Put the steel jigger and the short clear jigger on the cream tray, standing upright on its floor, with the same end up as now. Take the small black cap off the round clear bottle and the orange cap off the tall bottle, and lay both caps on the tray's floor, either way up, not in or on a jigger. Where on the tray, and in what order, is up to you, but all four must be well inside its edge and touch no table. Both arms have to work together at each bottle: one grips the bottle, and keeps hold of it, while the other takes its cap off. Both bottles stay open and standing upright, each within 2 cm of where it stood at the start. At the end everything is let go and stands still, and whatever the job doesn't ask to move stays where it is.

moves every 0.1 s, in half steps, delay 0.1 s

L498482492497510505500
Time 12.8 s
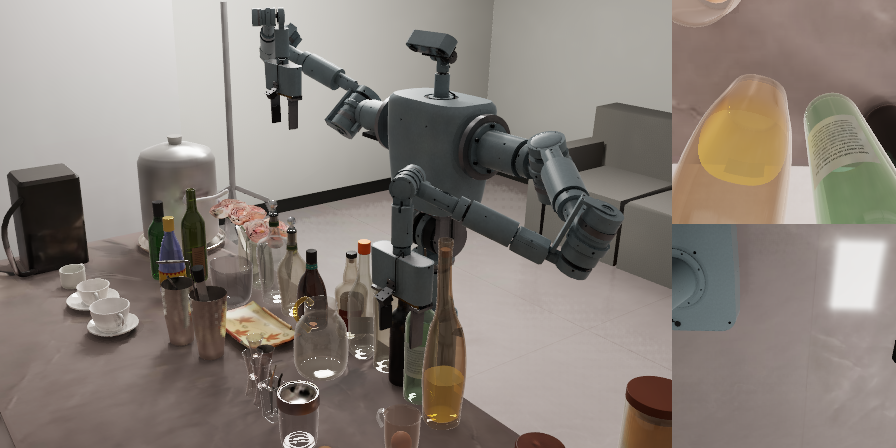C520 R462625803501600503442498582088e447583878 L533688588502600500443501582088e612635569

L494464485494518510500
L492428469489534521500e528498495
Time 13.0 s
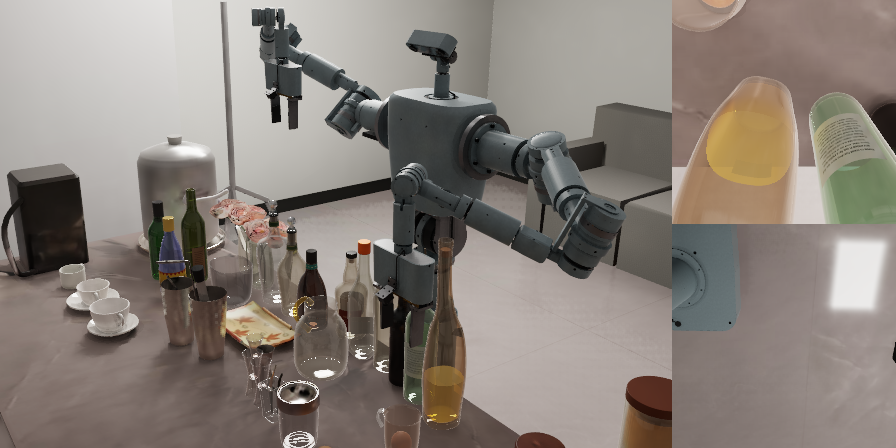C520 R462625803501600503442498582088e447583878 L532684587499600497449502586088e613634569

L489398457487548530500e544494495
L496382458490550535500
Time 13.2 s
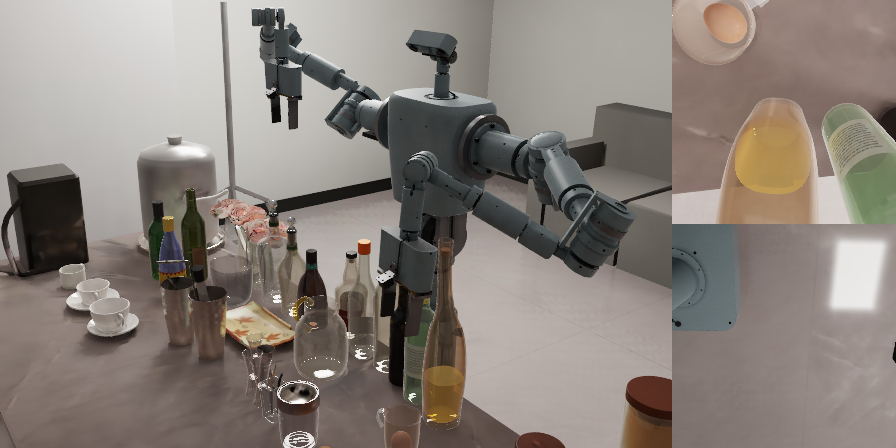C520 R462625803501600503442498582088e447583878 L531673582487599493466502594088e618632568

L504370460491552539500
L518366465495544538500e586472499
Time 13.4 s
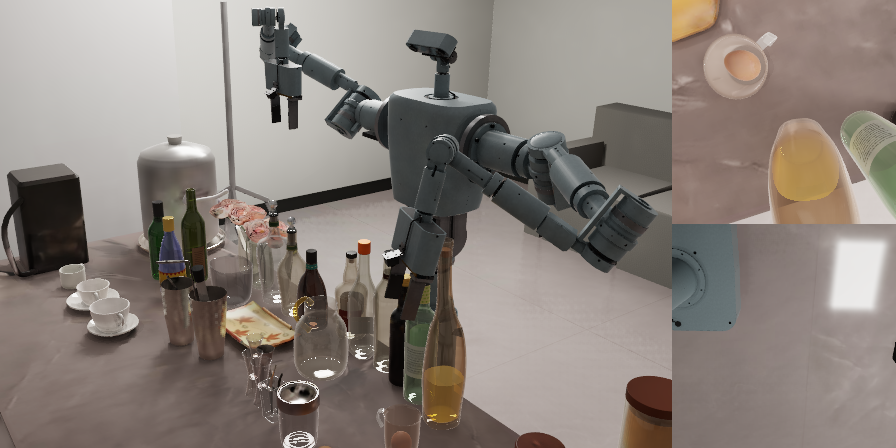C520 R462625803501600503442498582088e447583878 L531660579471596495486501599088e627629567

L529366474499540535500e577480503
Re510492506 L539372490500532531500
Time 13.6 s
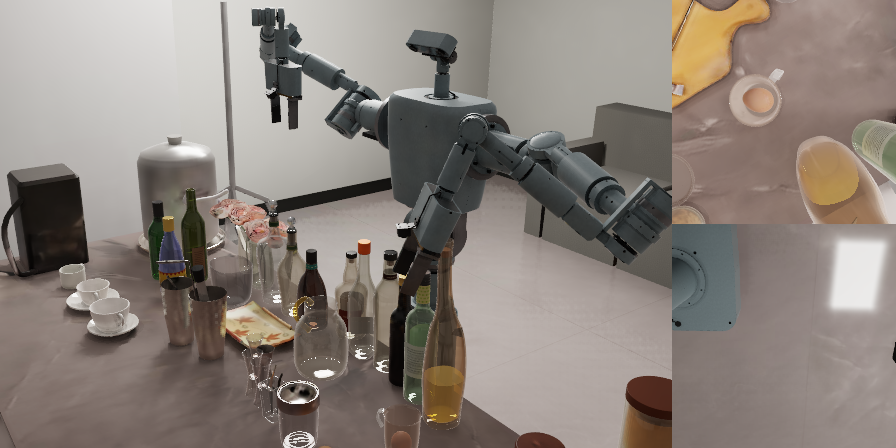C520 R462625803501600503442498582088e448583878 L533645576458591501503501600088e636625567

Re510490506 L548372496502524531500
L560376510502516526500
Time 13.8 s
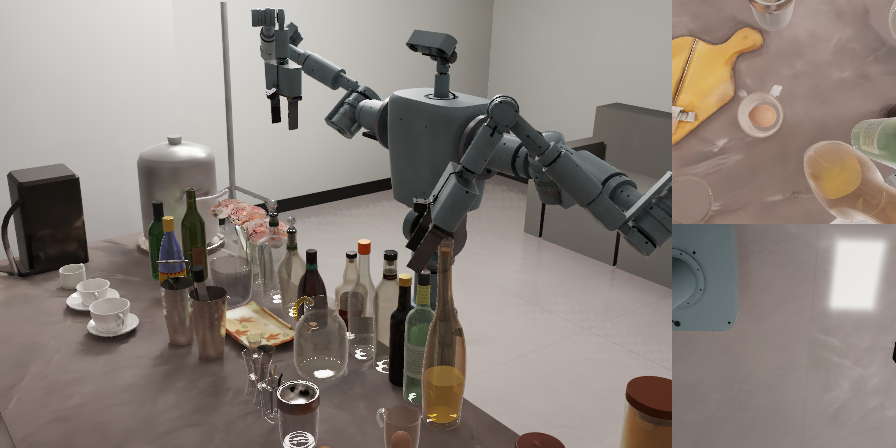C520 R462625803501600503443498582088e448583878 L538632576449586506513501599088e645621569

L570382517503508522500e584456522
L578390530503502520500e593448534
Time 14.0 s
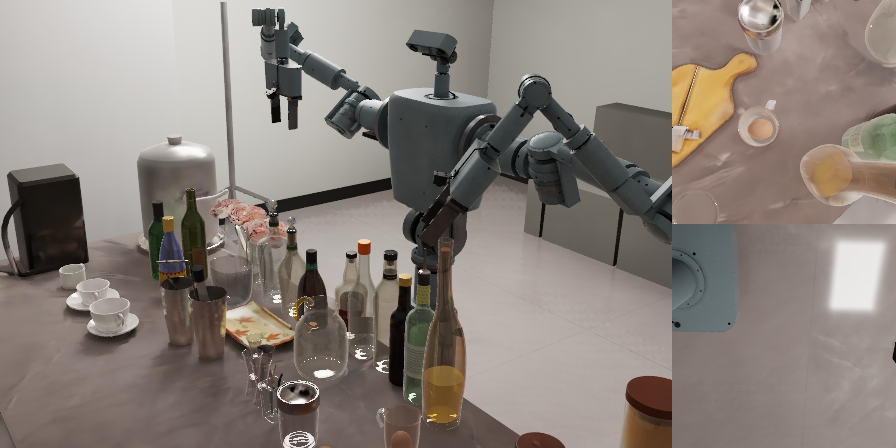C520 R462625803501600503442498582088e448583879 L543623578443582508515500599088e653617571

L584400537502496516500
L591404541501490512500e619422571
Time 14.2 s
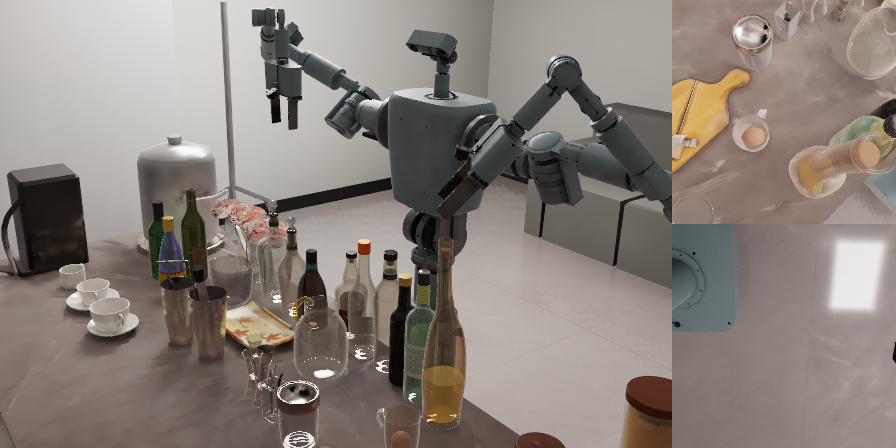C520 R461625803501600504443498582088e448582879 L554609583437577510515500599088e667609577

L590406547501488510500
L586412557500488508500
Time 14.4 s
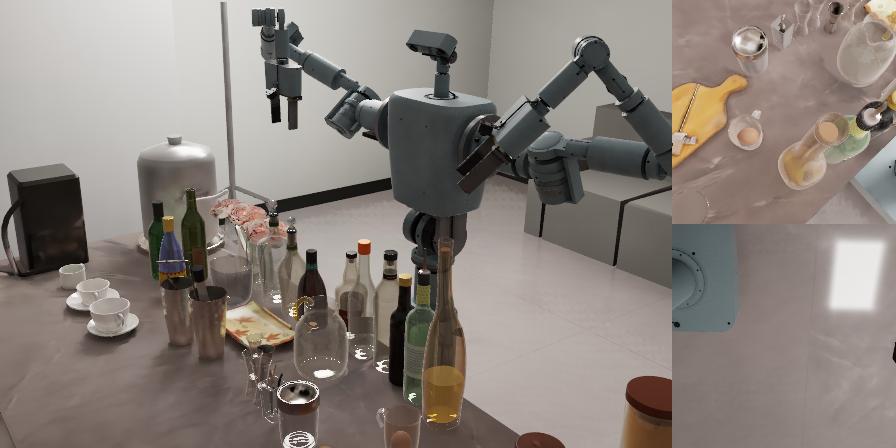C520 R461625803501600504443497582088e449582879 L563599588433574507511500599088e677603584

L581408566499492511500e579452575
R504502484e505482495 L553426577500506508500e554454559
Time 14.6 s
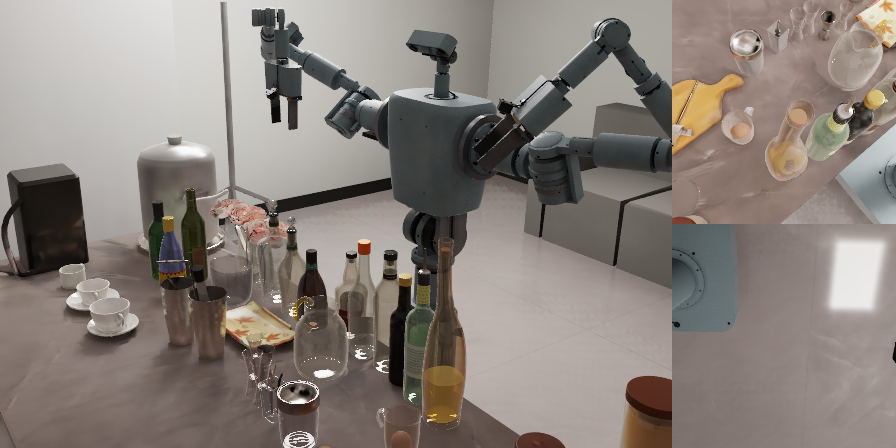C520 R461625803501600504443497582088e449582878 L572590595430572505508500600088e685598591

R507504469e502472483 L525444584499514504500
R515508447500498500500 L475482587500530500500
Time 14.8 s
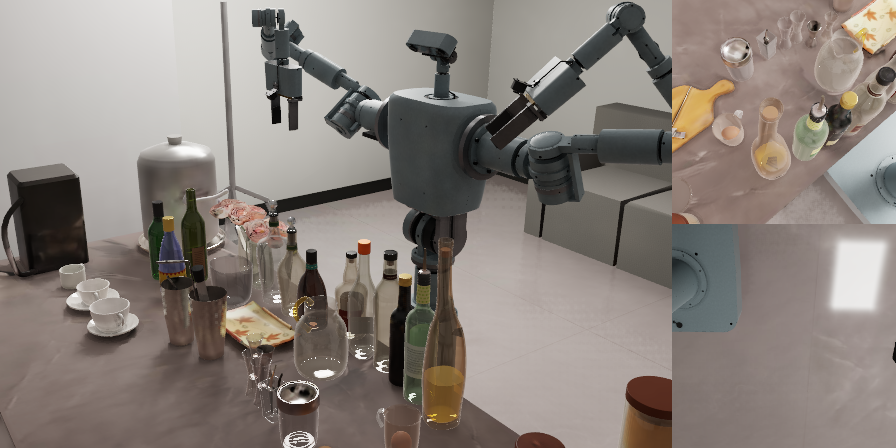C520 R462626800501600503442498582088e448579876 L574584604429570509513500599088e687594593

R524514422 L436508590500544498500
R531524412500496500500 L411538580499550496482
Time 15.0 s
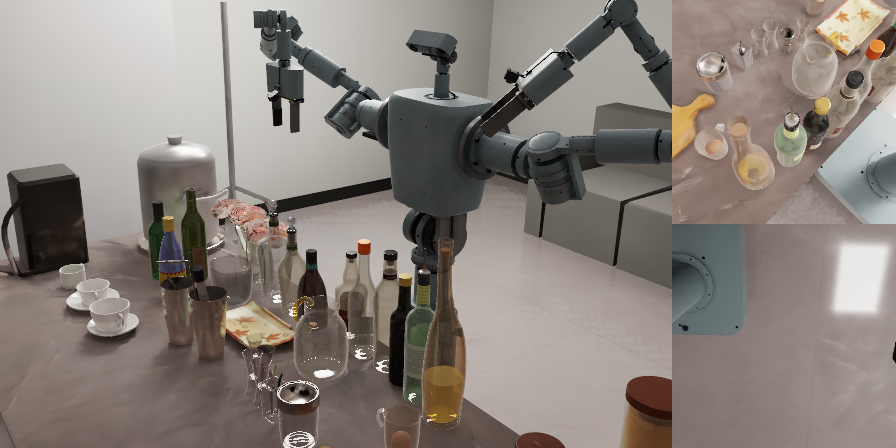C520 R464627794501600502442499582088e447576872 L570583611431570516524501597088e683592591

R533530409 L399552567499550494482
R537534408500496502500 L394562562498550490493
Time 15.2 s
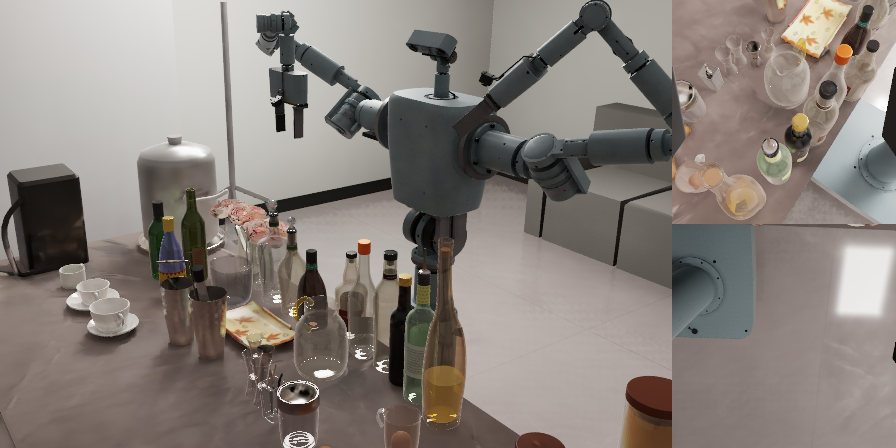C520 R468630781501600501441500581088e444570861 L557588622437571531547502588072e675585586

R539538410500494502500 L393564558497548488500
R540540412499496502500 L393568558497548488500
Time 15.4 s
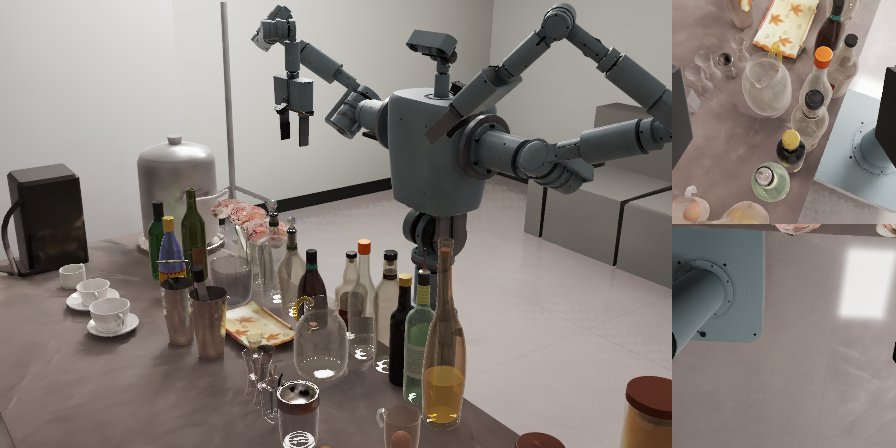C520 R473634771500600501440499580088e442566851 L546594628446574541562502578070e666575586

R540542412499496502500e497462398 L393568560498548490500
R542544415e501466397 L400570560498550492500
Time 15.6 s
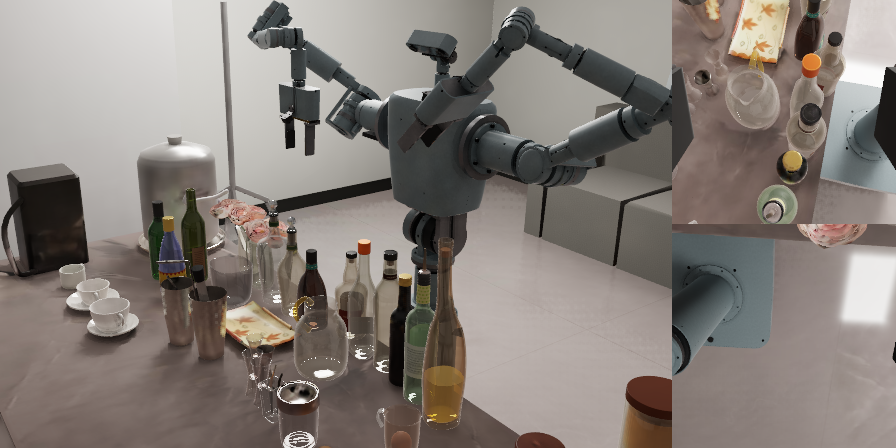C520 R477638761500600500439500579088e441562841 L534601634456576548575502566070e652566585

R543548417501498504500 L401574564499552494500
R542548415499496504460 L409582566501554496500
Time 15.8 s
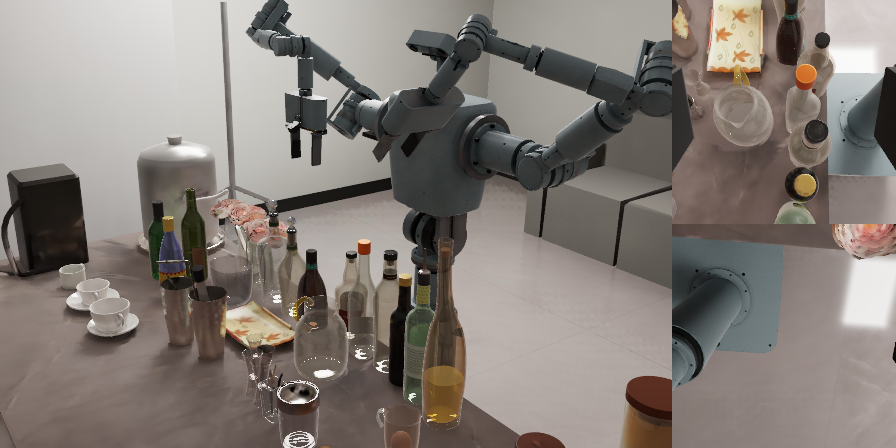C520 R481643752499600500439499579088e442559829 L523608640467577555587502550070e635561584

R542548415499496502460 L416588569503556497500
R543548417499496502477 L425596571506556499500
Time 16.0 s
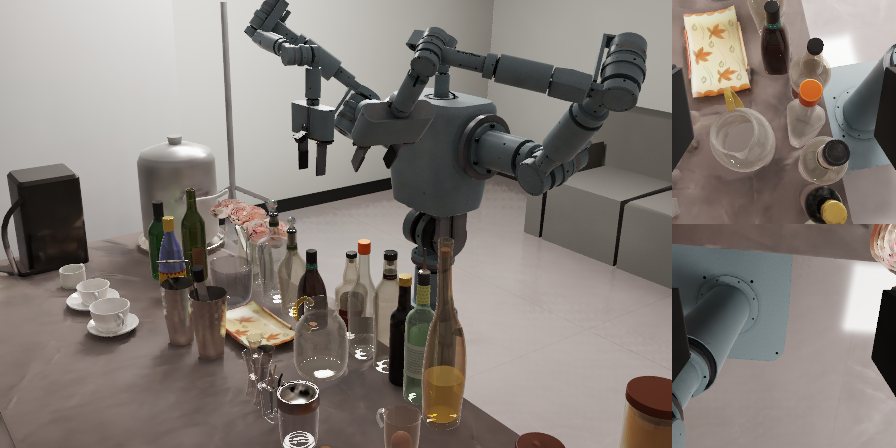C520 R485647745498600499438500578062e442558820 L516614645476577560593502535070e621560583

R542548415 L431600571508558498500e322526520
R542546415499498502500 L445604570512558497500e325540534
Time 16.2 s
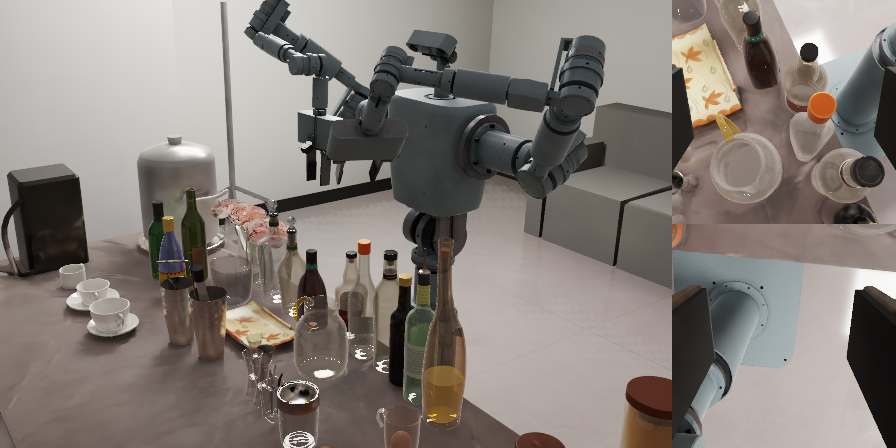C520 R490653734497600498437500578050e444557805 L507627654493575566600502509070e598564585

R544548415497496503500 L452610572516558496500
R542548415 L464616571519560495500
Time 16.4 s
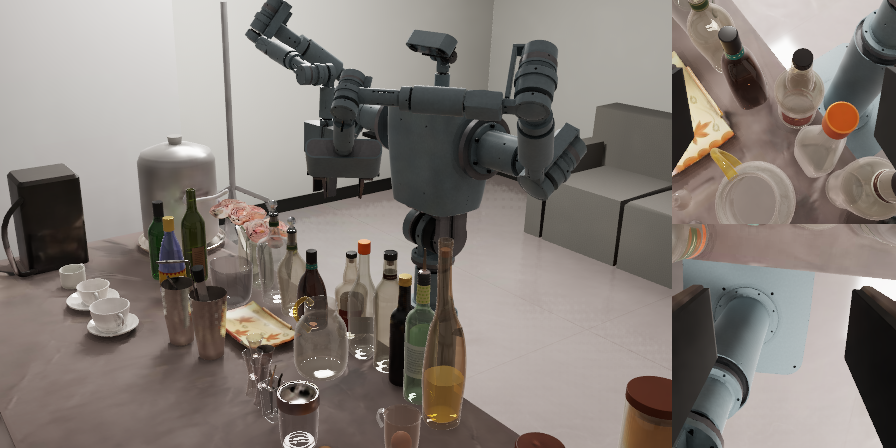C520 R495658724496600496436500577049e446558794 L502638661509572569599501487070e580571588

R542546413499496502500 L473618571521560493500e334598569
R544544413 L485622570522556488500e346602591
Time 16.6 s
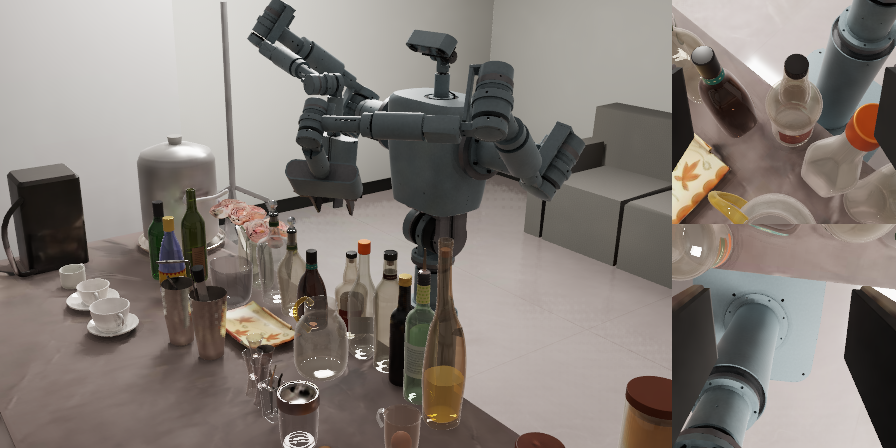C520 R498661717495600496435500576049e449560786 L499647666522568570595501470070e566579593

R544544413499496502500 L494624567519554487500
R540542420 L503614561519550487500
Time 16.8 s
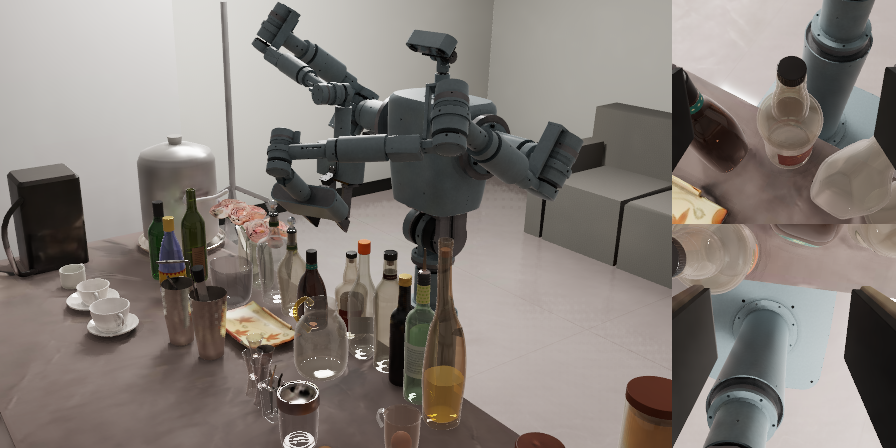C520 R503667705494600494434500575049e454563774 L498663674543560567584500446070e547594605

R540540422499496502500 L507610560521548484500
R527528444 L507582546515534486500e429612613
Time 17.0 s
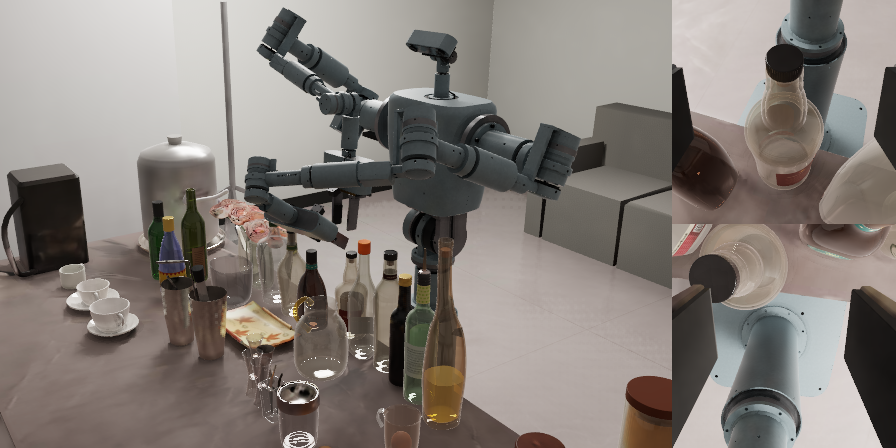C520 R506670699494600494434500575049e457565767 L499672678555555563576500435070e539605614

R520520464 L506556533510520489500e458576587
R508510483e502520483 L501524514503510495500
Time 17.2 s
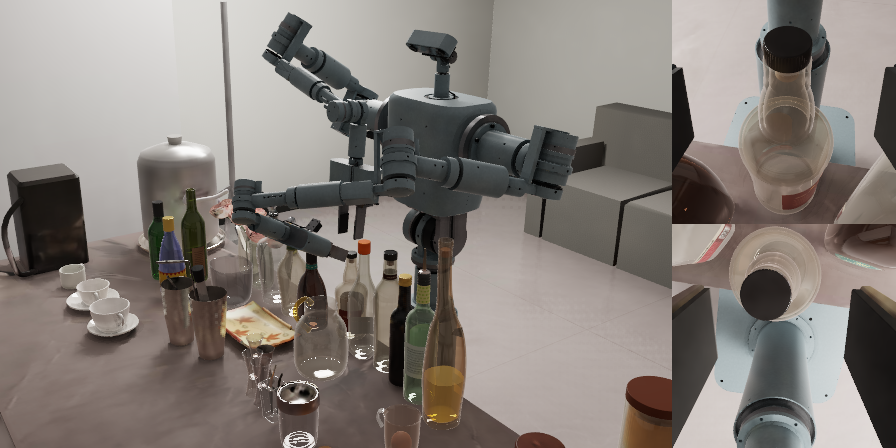C520 R509673692494600493433501574049e461568761 L499681683565549558567499426070e531617626

Re493512496 L500504506
L500498502
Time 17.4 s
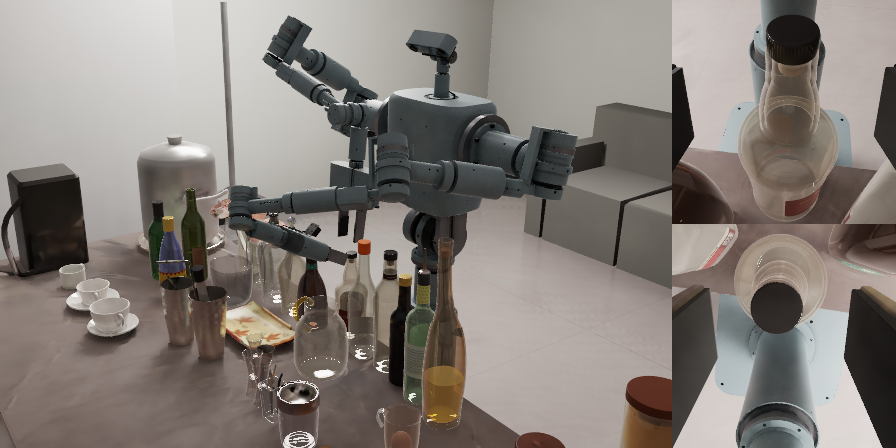C520 R510674692493600494433500574049e461570760 L500682684567548557566499425070e530619629

hold
hold
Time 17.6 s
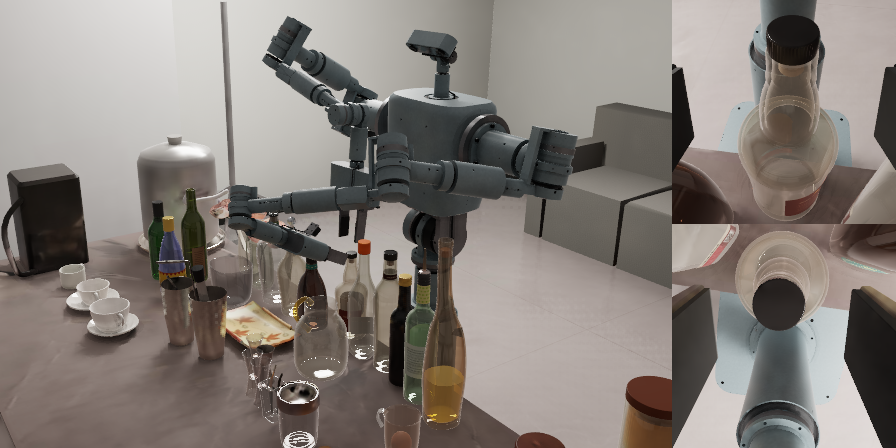C520 R510674692493600494433500574049e461570760 L500682684567548557566499425070e530619629

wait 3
R500504500 L507510504
R502510501 L515522509
R504522501 L530542519
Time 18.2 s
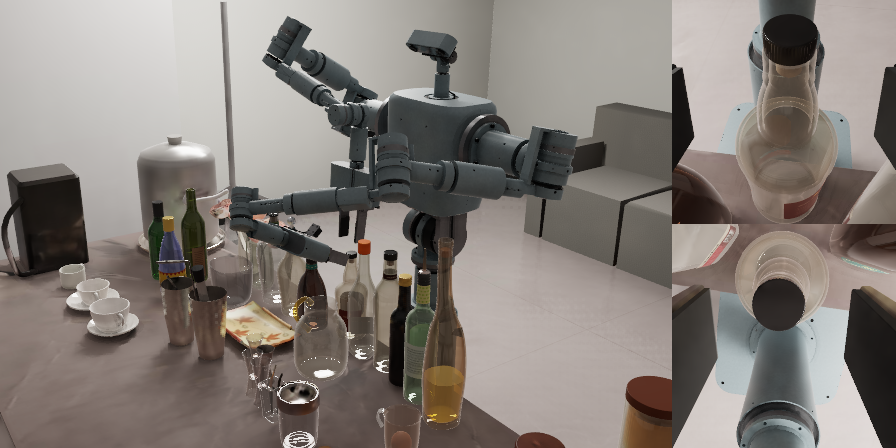C520 R510674692493600494433500574049e460570760 L501683685567548557566499424070e530619628

R504532501 L542558527
R502536501 L542550527
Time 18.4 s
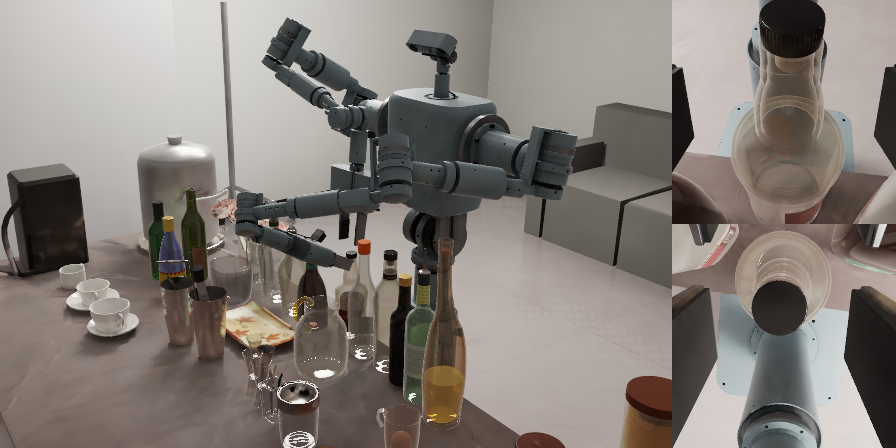C520 R510677692494600493433501575049e460572759 L505690688566548557566499425070e531619626

R500536502e486536487 L540540527
R500530500e485538489 L531526523
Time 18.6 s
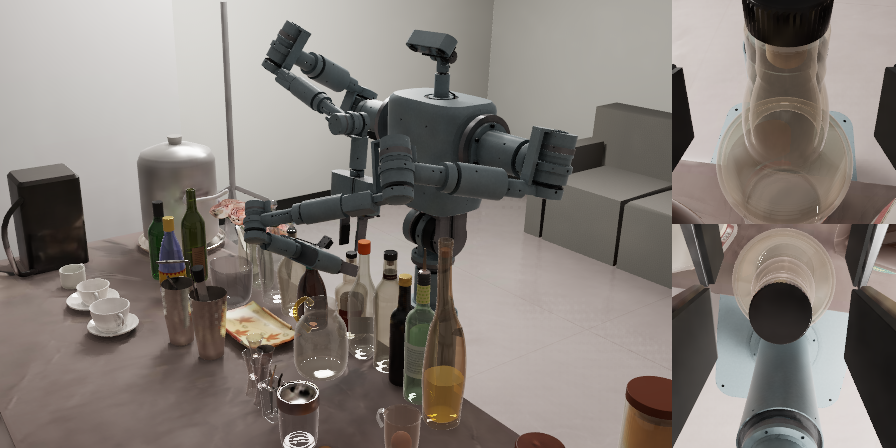C520 R510682692493600494433500575049e459575757 L509694691567548557566499425070e532619624

R502524500 L522516515
R500520500 L512508507500500500460
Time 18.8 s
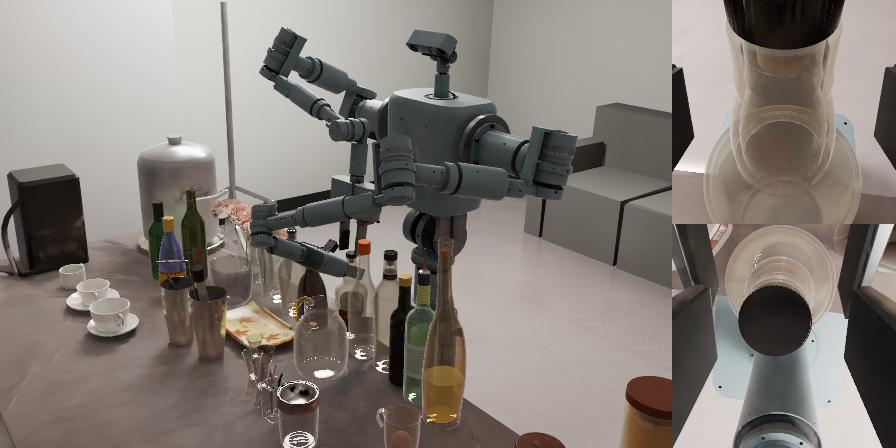C520 R510683692493600494433500574049e458577757 L511696692567548557565499424070e533619623

R500516500 L502502501500500500460
R500508500500500500464 L500500500500500500467
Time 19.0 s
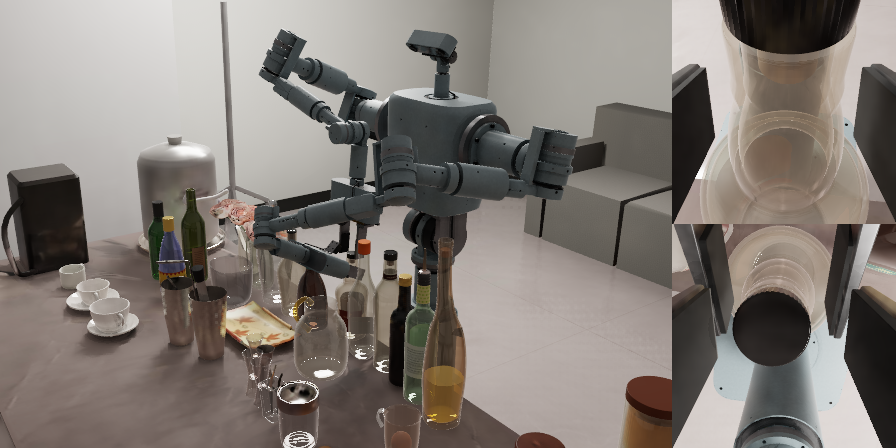C520 R510686692493600494433500574049e458578756 L512697693567548557566499424052e533619622

R500502500500500500464e489520499 L500500502502500500468
R500500500500500500481e489520499 L500500502502500500469
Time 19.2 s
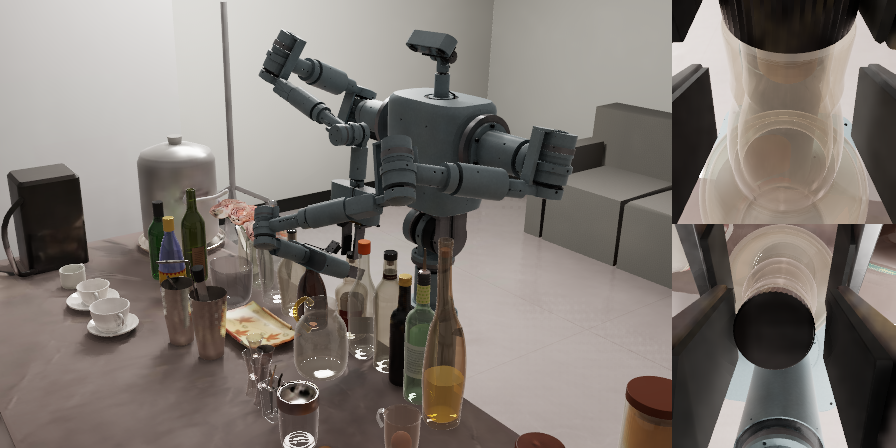C520 R510686691493600493433500574027e458580756 L512697693567548558566499425052e533619622

R502502500500500500487 L500500500500500502469
R500502502500500500487
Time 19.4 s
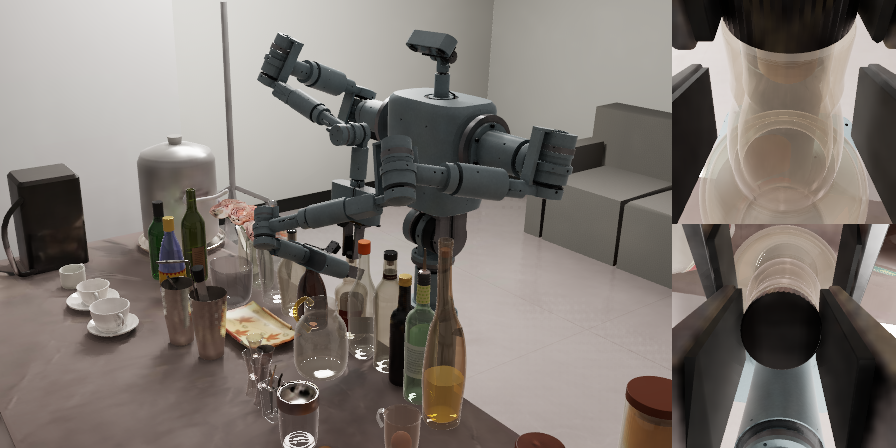C520 R510686691493600493433501574027e457581756 L512697693566548558566499425052e533619622

R500500502500500500487
hold
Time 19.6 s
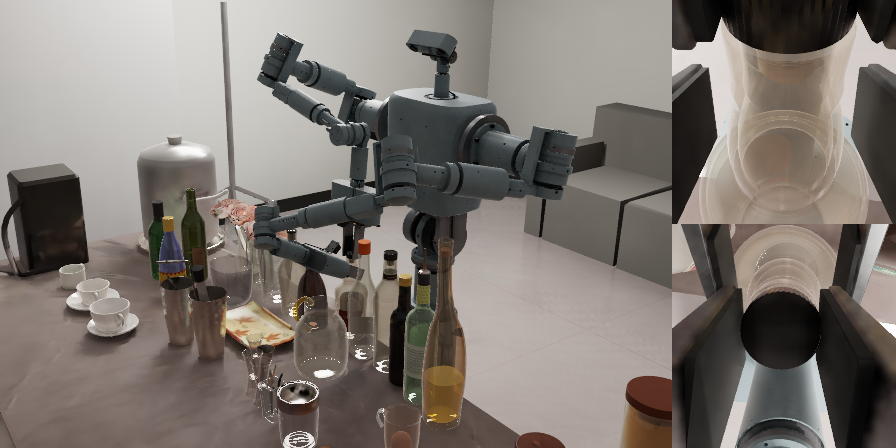C520 R510686691493600493433501574027e457581756 L512697693566548558566499425052e533619622

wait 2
R500496500
R500490500
R500484500
R500480500
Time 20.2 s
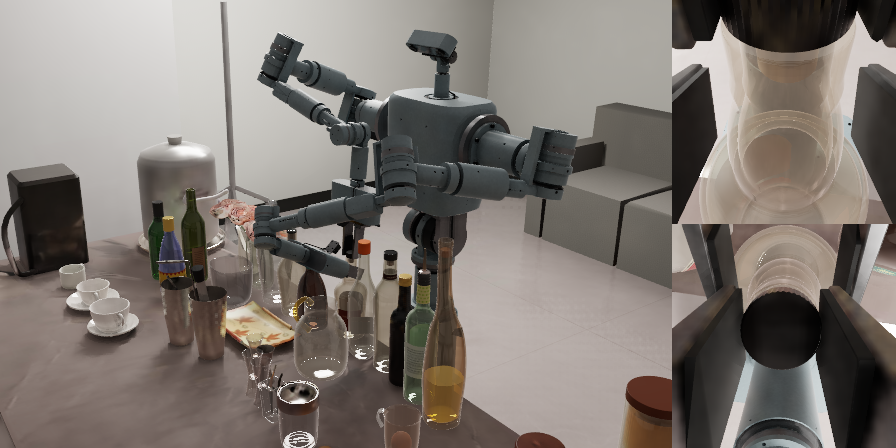C520 R510685692493600494433500574027e457580756 L512696694566547558566500425052e533619622

R502476500e491506504
R502476500e491508504
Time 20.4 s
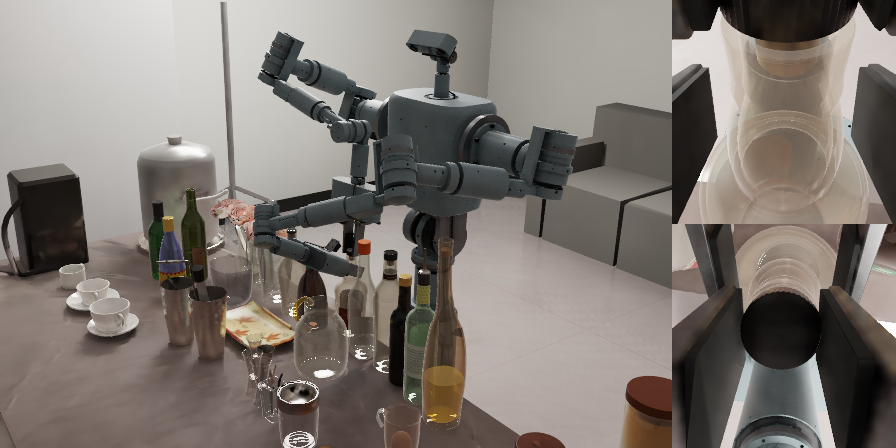C520 R510683692493600493433500574027e457580756 L512696693566548558566501425051e533619622

R510478506
R516478515
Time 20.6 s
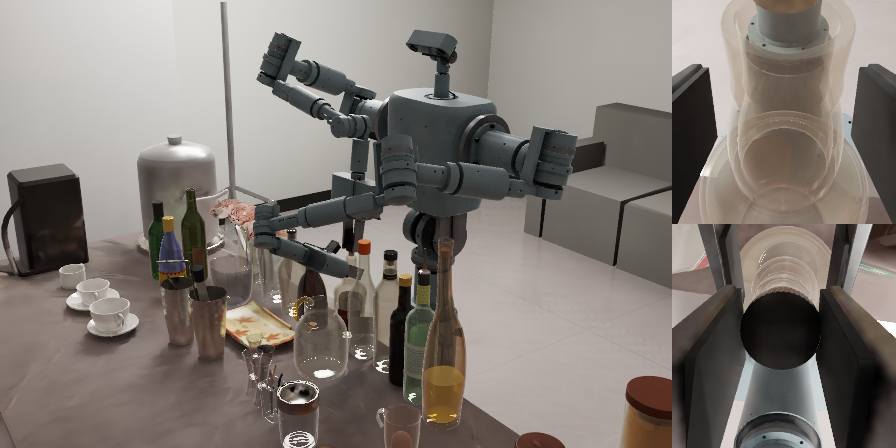C520 R511680692493600493433500574027e457580757 L512697693566548558566501425051e533619622

R511486510
R502496501
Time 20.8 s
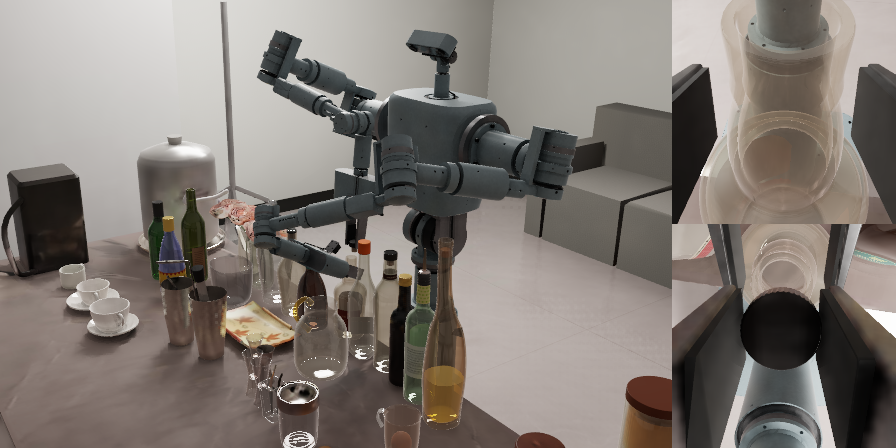C520 R512679694493600494433500574027e457579757 L512697693566548558566501425051e533619622

hold
hold
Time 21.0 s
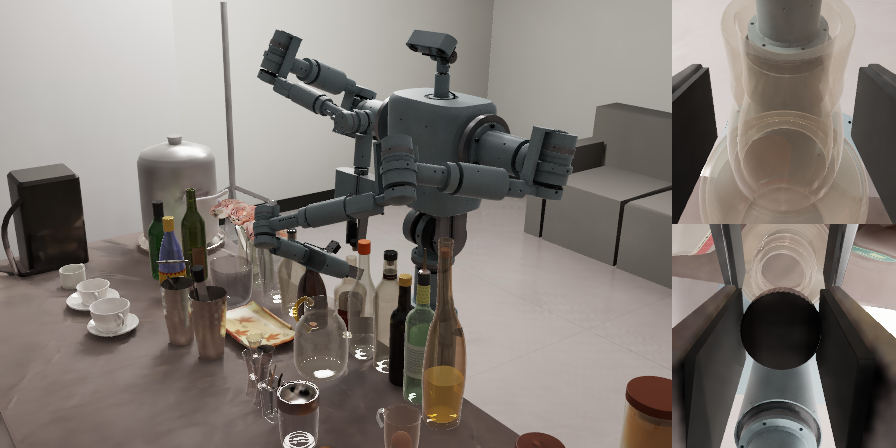C520 R513678694493600494433500574027e457579757 L512697693566548558566501425051e533619622

R494488508 L500500500500500498519
R487476514 L500500500500500498519
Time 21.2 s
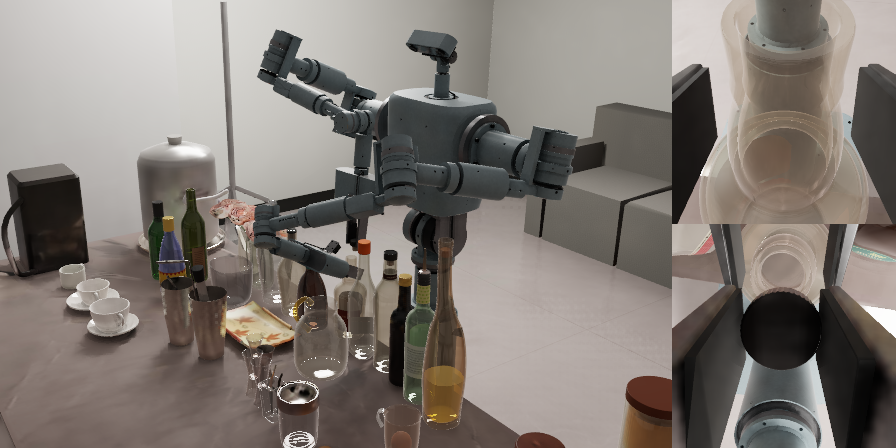C520 R512678694493600494433500574027e456578758 L512697693566548558566500425058e533619622

R460470539 L489492488500500500511
R440466565 L478484479
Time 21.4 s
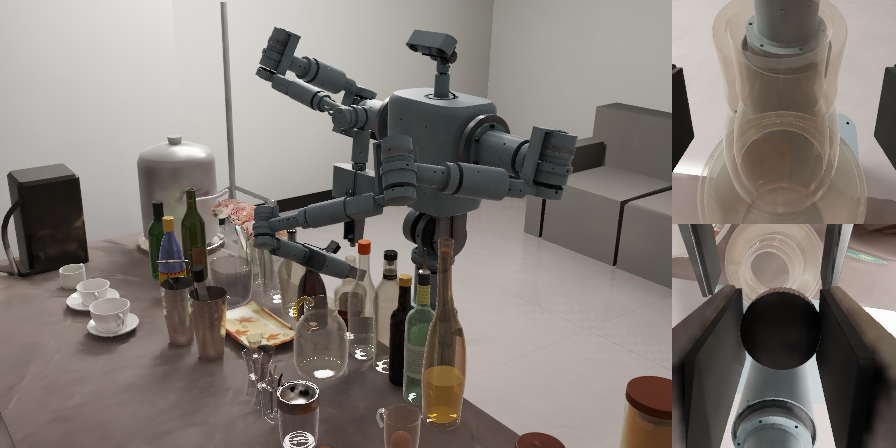C520 R509674698493600493433500574027e453576763 L511696692566548558566500425070e533619622

R413470557498498500490 L463456468500496500500
R390474544497498503490 L452430458500492500500
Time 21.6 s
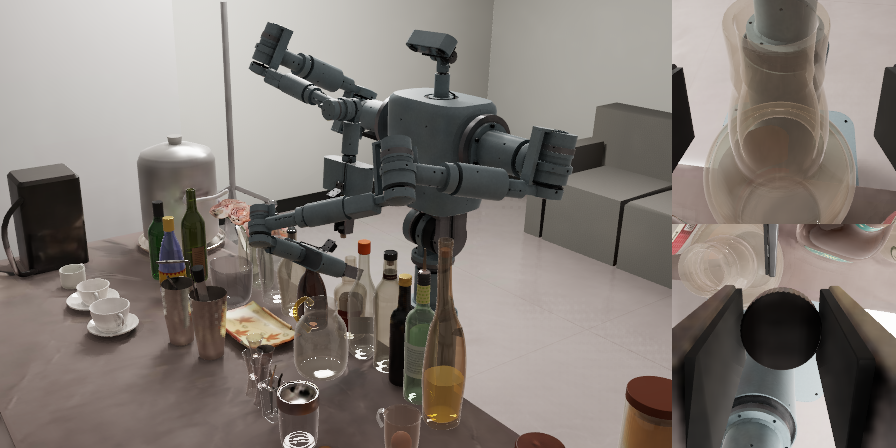C520 R503672703493600494432500573027e449575769 L509694690566548558566499425070e533619623

R406484522497498503490 L458406463502486500500
R429494504497498503490 L465388470502482500500
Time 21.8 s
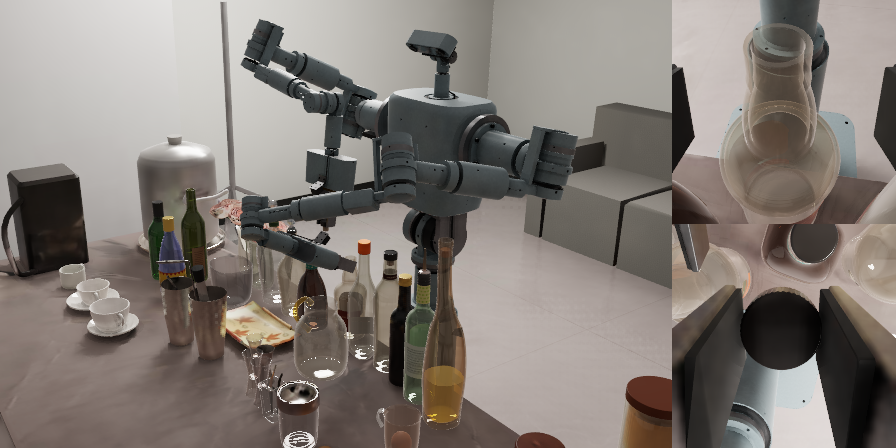C520 R491669707492599492432500573027e443574778 L504685685564547560569500427070e533616622

R432506492497498503490 L473384459503480497500
R429516487497498503490 L478392452503480497500
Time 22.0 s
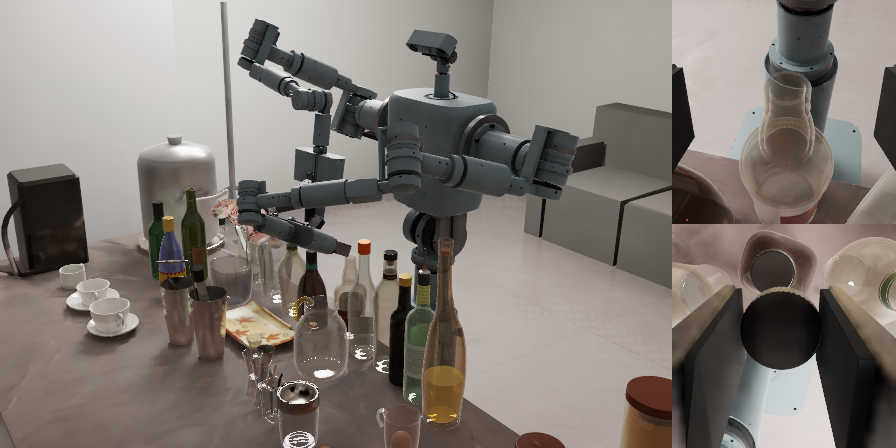C520 R482669707490599491430500572027e439575784 L500670681559545567575500434070e536609617

R425548472 L491432440505484497500
R421578456500498500490 L506468434507488496500
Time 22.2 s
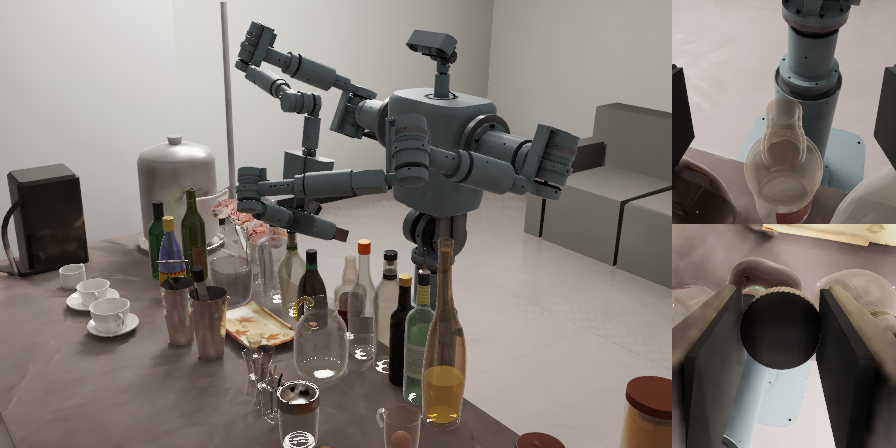C520 R476672705490599490430500571027e438577785 L499663677556544570578500438070e539606613

R433598449 L514500443507492494500e519502470
R447608445501498498490 L517514452507496494500e512510483
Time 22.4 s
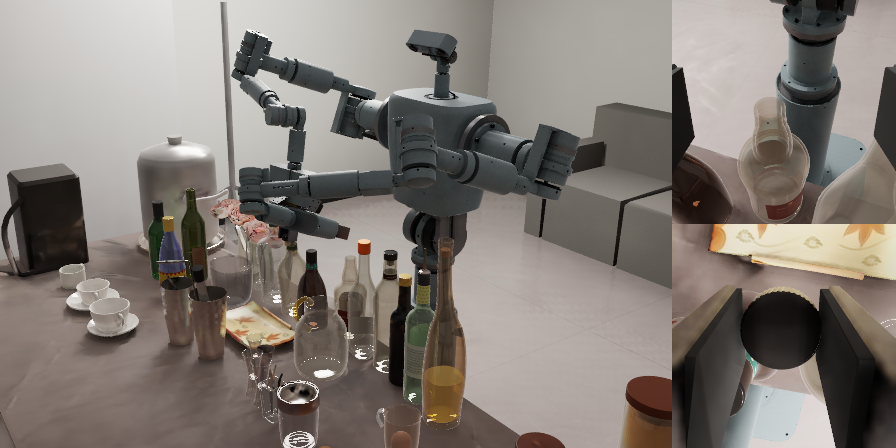C520 R467680700490599489430500571027e435584783 L500661670554541573581500441070e541605609

R461614444503496497490 L527528444510498491500
R465616445505498497490 L538536431515498488500
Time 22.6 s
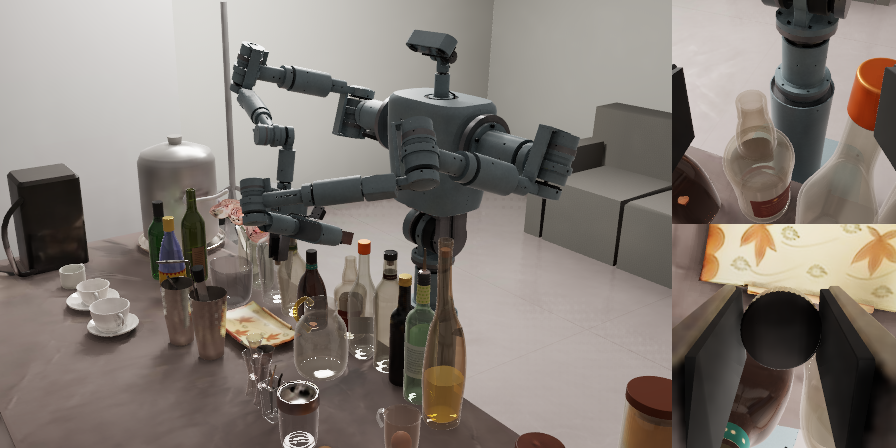C520 R460695692491599490429500570027e435594777 L503663663554536576581500442070e543609605

R469616444505498497490 L536532448514500488500
R469618442 L529524466512502491500
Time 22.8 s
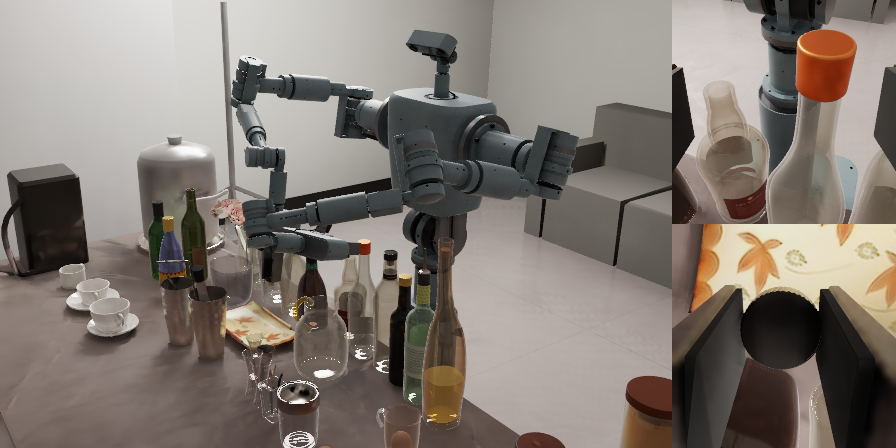C520 R457707686492599491428500569027e436603772 L508667656556530577581499442070e545614603

R475618451503498497490e520598456 L515510486507502496500
R480614462e523596461 L503504497
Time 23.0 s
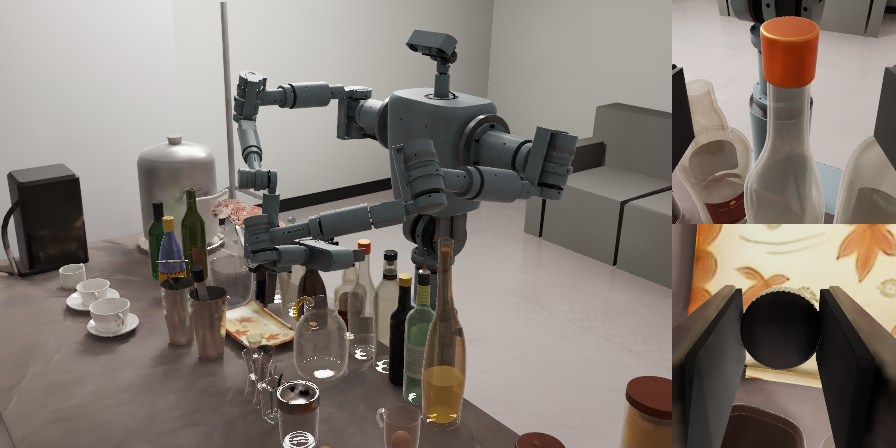C520 R454716681492599492428500569027e437611768 L509668655557527578581499441070e545616602

R490594478
R500570492
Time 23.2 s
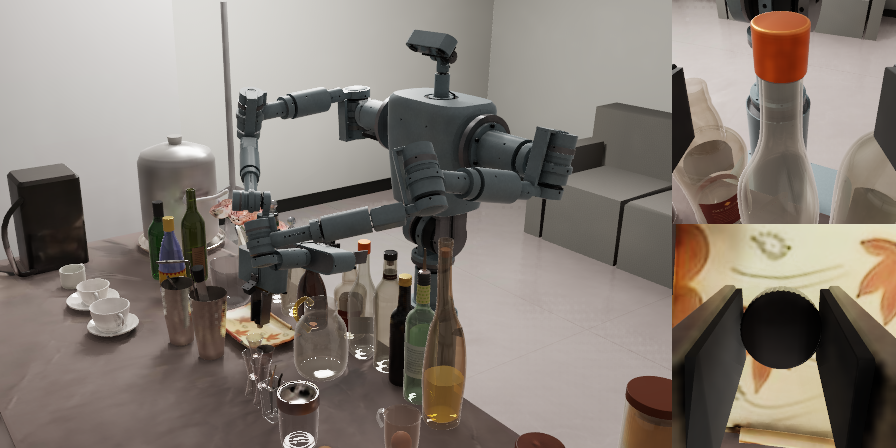C520 R451730677493599493428500569027e440621764 L509668655557526578581499441070e545617602

R501548498
R502534501
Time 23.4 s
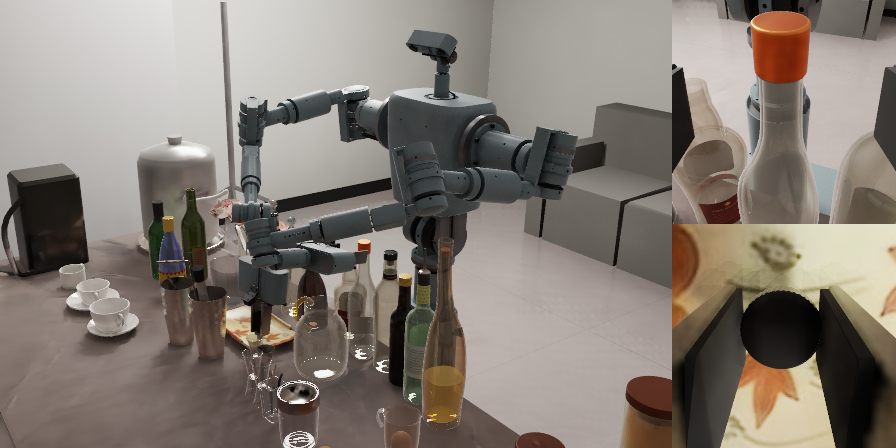C520 R451734677493599493427500569027e441624763 L509668655557526578581499441070e545617602

R502516500500500498516
R502504500500500498516
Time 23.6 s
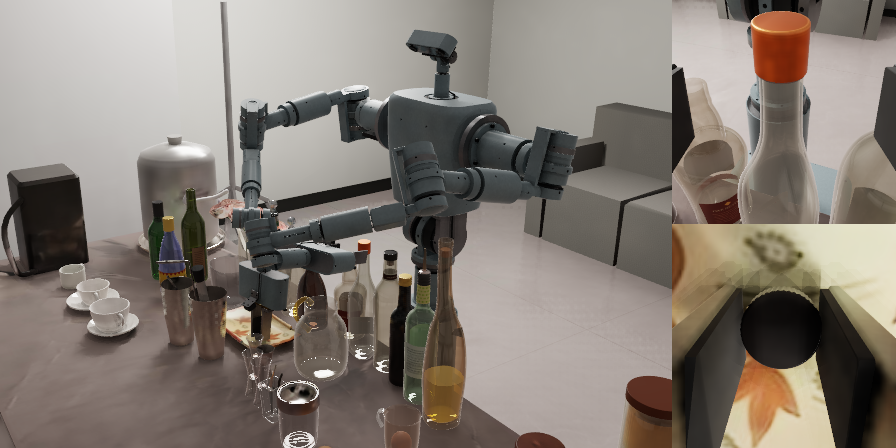C520 R452737677493600493427500569035e441626762 L509668655557526578581499441070e545617602

R500500500500500500507
hold
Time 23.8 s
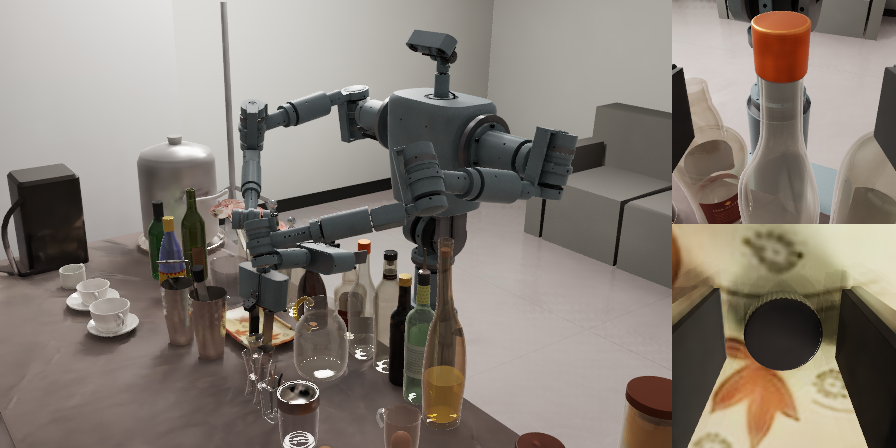C520 R451737677493600493427500569042e441626762 L509668655557526578581499441070e545617602

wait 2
R500484500
R500466502
